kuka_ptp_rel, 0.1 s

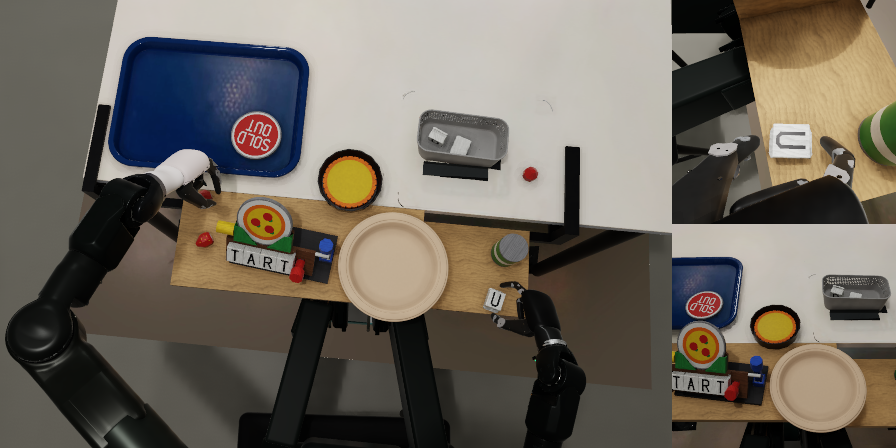R joints -2 -17 -13 -11 -45 13 45, 371 -272 -34, 14 58 -80, 97 -24 -1, 58, tips -1 90 185, 1 159 181, -8 100 123, -30 101 120, -51 110 120. L joints -72 64 -80 20 -15 -3 -29, 498 314 136, -27 -48 -83, 96 -8 -27, 21, tips 12 111 183, 12 148 184, 14 106 127, 37 110 123, 59 116 121. Camera 226 54 1233, 22 2 -98, 9 -100 0

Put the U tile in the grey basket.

R: PTP_REL {A1 -0.09, A2 0.34, A3 -0.37, A4 0.03, A5 -0.22, A6 -0.45, A7 0.24}
R: GRIP(63.6)
L: GRIP(25.0)
